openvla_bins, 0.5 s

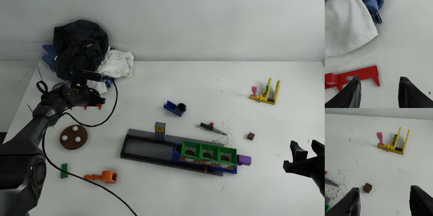R 345 92 546, 9 -43 90, 99 -5 -12, 40. L -255 -45 834, 12 -9 99, 97 21 -9, 32. Camera 774, 0 -57 -82

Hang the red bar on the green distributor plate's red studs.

129 142 128 139 121 146 105 92 141 156 125 115 101 82
